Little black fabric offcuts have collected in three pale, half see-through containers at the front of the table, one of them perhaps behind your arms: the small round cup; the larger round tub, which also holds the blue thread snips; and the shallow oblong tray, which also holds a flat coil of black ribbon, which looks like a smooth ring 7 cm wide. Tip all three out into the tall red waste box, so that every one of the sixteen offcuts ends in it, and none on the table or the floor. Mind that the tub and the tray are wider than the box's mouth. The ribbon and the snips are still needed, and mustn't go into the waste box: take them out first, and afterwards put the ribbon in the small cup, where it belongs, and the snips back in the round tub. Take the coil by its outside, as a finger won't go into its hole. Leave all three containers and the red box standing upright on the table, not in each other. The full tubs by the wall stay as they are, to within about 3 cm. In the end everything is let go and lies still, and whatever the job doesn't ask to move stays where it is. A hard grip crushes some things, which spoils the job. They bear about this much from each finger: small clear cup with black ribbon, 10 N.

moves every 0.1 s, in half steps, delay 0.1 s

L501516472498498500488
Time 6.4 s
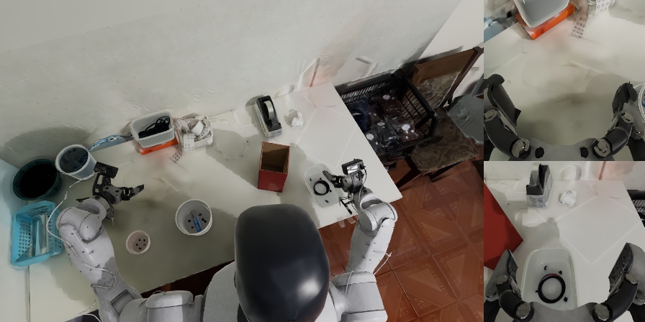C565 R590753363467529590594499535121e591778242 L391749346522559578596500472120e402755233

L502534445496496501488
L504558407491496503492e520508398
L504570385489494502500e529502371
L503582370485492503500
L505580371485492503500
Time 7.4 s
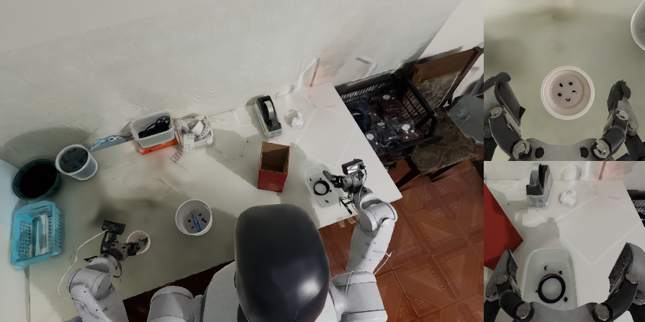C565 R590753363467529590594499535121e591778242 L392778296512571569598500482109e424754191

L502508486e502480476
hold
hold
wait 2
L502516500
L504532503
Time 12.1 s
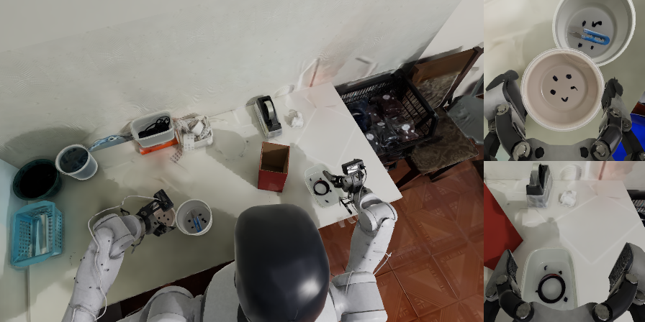C565 R590753363467529590594499535121e591778242 L432757316533586539557514419095e386713219

L601458561500554512500
L603460563504552511500
L604462565506552509500
L606462568509550508500
L607464570513548506500
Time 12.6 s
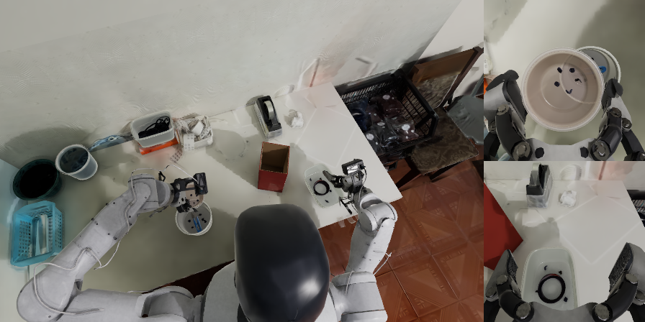C565 R590753363467529590594499535121e591778242 L459746332542588524512521403095e388682252

L611464573517548505500
L615466575522546504500
L618466578524544504500
L623468577528542505500e588476587
L624468579532540506500e596476578
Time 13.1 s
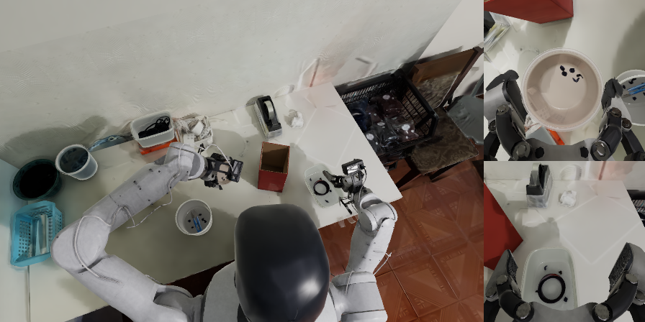C565 R590753363467529590594499535121e591778242 L488737351547585524471541413095e407672277

L621470582535540510500
L625472585537538511500
L629480584537536511500
L631486584538536513500e636486545
L607492570530528511500e627480527
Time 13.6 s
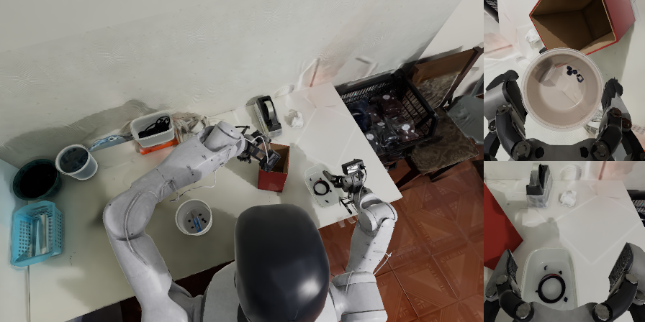C565 R590753363467529590594499535121e591778242 L517732371549580534443559443095e429671292

L573494558528520515500
L533494534515508509500
L513500508
L497500504
hold
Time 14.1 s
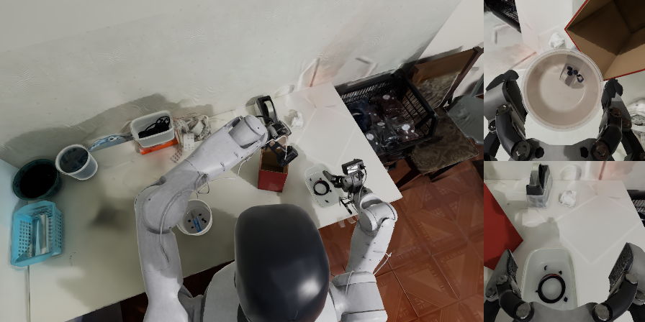C565 R590753363467529590594499535121e591778242 L531730380547578540433562459095e446669296

hold
L498502500510500500500
L498504498518500501500
L498506487530502501500
L501504484542502501500
L500508476544502504500
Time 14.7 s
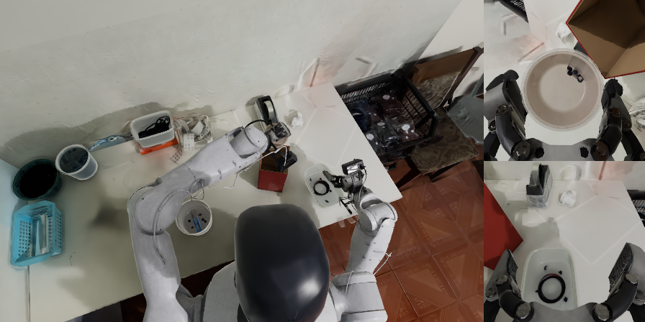C565 R590753363467529590594499535121e591778242 L530730380547567557432569474095e442668295

L502512476544502506500
L500510478544502504500
L500508476544502504500
L500506476544500504500e512498502
L503508474542500505500e523502506
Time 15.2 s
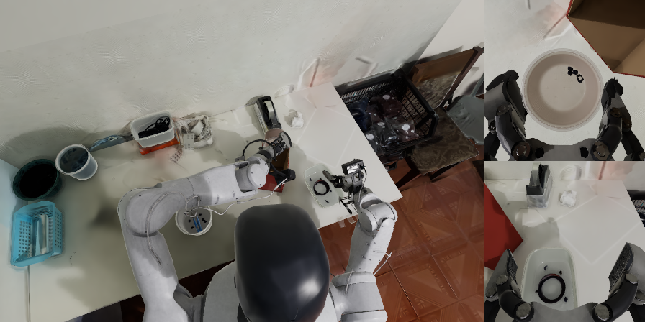C565 R590753363467529590594499535121e591778242 L530730377545539581430572504095e440668294

L503508474542502505500
L502508476544502504500
L502514480534500504500
L503514484522500504500
L501506492512500502500
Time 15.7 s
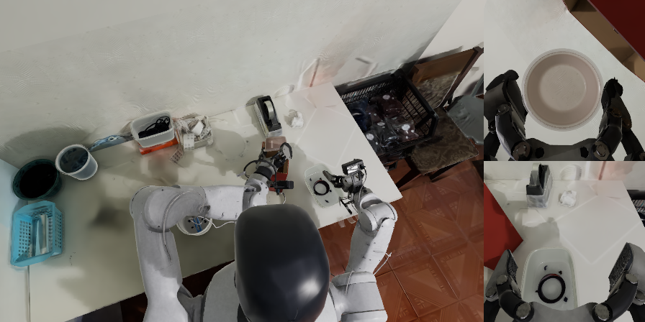C565 R590753363467529590594499535121e591778242 L531730372544511589428564528095e445670297

L501504496
hold
hold
hold
hold
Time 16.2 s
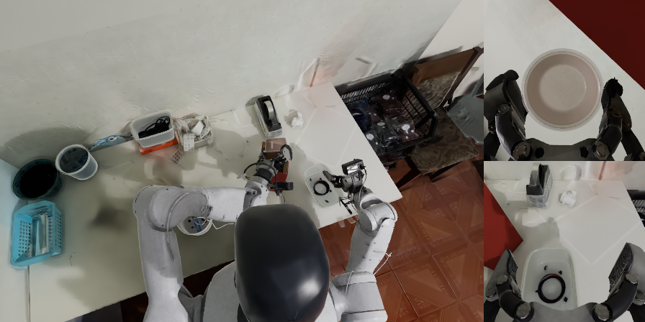C565 R590753363467529590594499535121e591778242 L531730372544510589428563528095e446671297

hold
hold
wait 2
L498492489489498492500
L496484479478494486500
L494474464466488476500
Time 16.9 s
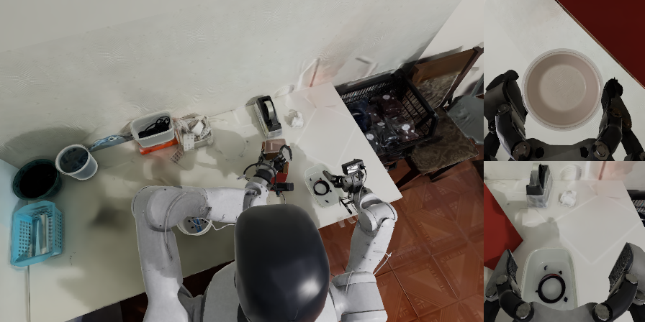C565 R590753363467529590594499535121e591778242 L530730370542515589430568521095e444670296

L492474456459484470500
L495476450455486468500
L495480450455486468500
L494486452457484466500
L494494452457484466500
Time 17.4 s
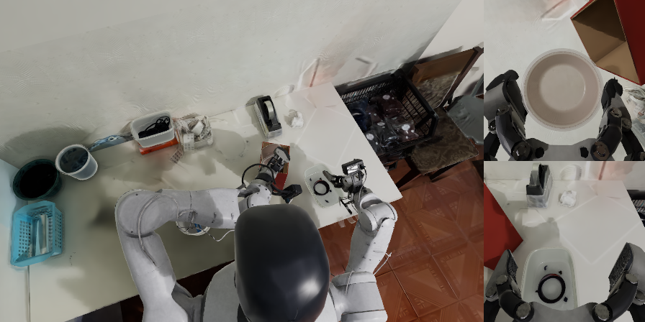C565 R590753363467529590594499535121e591778242 L527727358536540584452585480095e433668293

L492504452455484468500e471486481
L492504454455484468500e474478475
L492502456457486468500
L492508456457484468500
L492526452455484468500e468502484
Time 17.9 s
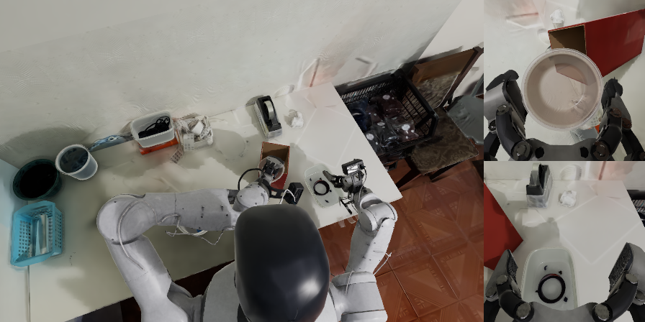C565 R590753363467529590594499535121e591778242 L524731345539562568482578439095e425669289

L492538452455484468500e473498483
L487566457457482470500
L488594455455482468500
L489620449451484467500e468558511
L487626449451484469500e470560509
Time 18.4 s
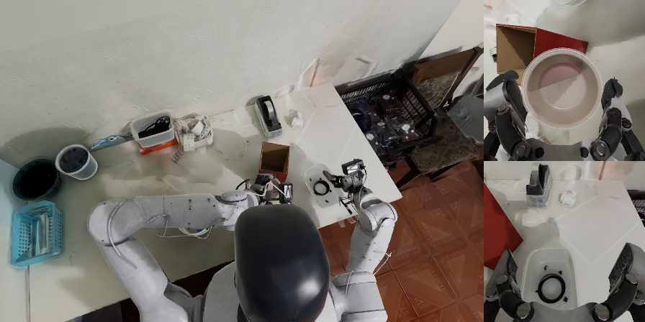C565 R590753363467529590594499535121e591778242 L523750332551572547513547413095e417678289

L484626451452484471500
L487628449451482469500
L488624453454482472500
L487622461460484475500e489564504
L490600476476490486500e512532512
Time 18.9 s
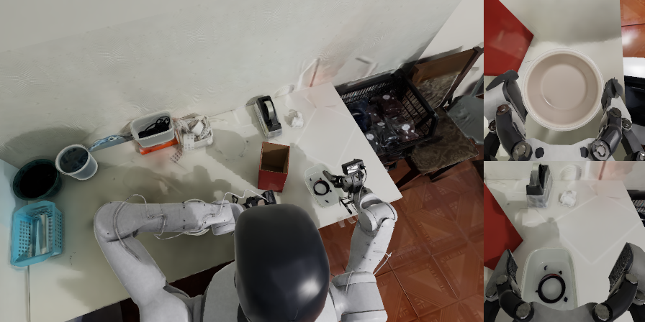C565 R590753363467529590594499535121e591778242 L521780320566570526533504406095e411694291

L489586492490496498500
L498550500
L500530500e526490515
L502510502e522480512
L497504506
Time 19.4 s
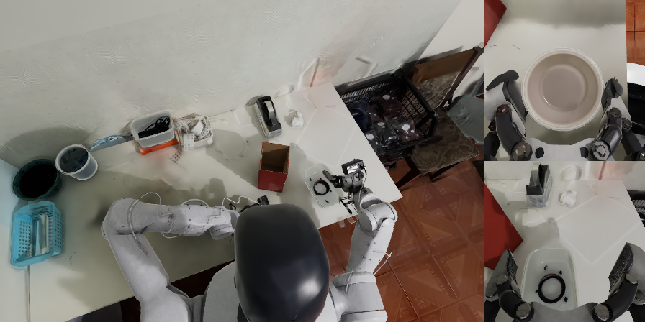C565 R590753363467529590594499535121e591778242 L520792318566571524534500406095e414698294

L499500506
hold
hold
hold
hold
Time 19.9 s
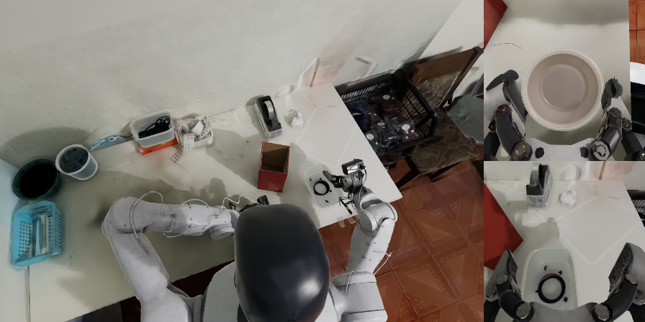C565 R590753363467529590594499535121e591778242 L520792319566571524534500406095e415697294

hold
L500498500500500500516
L500498500500500500516
L494478497500500500511e505464497
L489456494e496446489
L470436495503510505500
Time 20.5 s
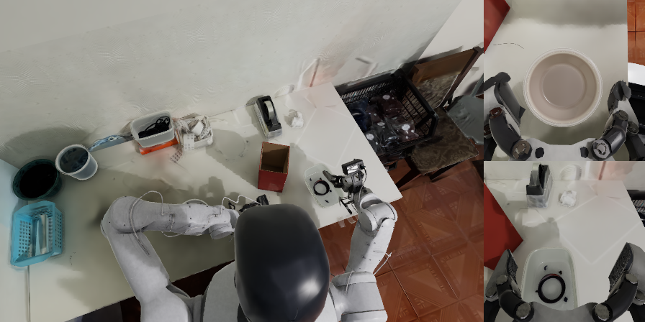C565 R590753363467529590594499535121e591778242 L519788318566571524534500406110e414692292

L454428494505516507500
L435446503510530514500
L420468502513544521500
L411482511514546525500
L410482513514546525500
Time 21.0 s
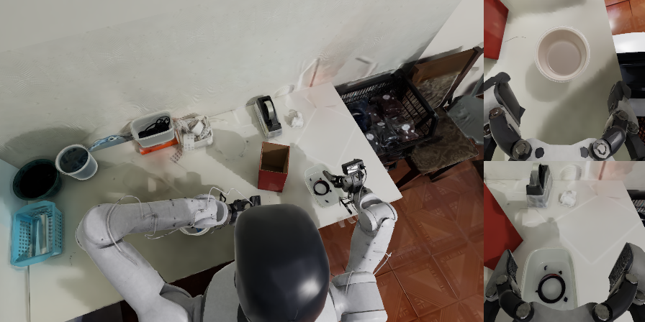C565 R590753363467529590594499535121e591778242 L503777316561579508501509400110e408678283

L411484511514546525500
L415482511514548525500
L415482509512548524500
L415482509512546522500
L415484509512546522500
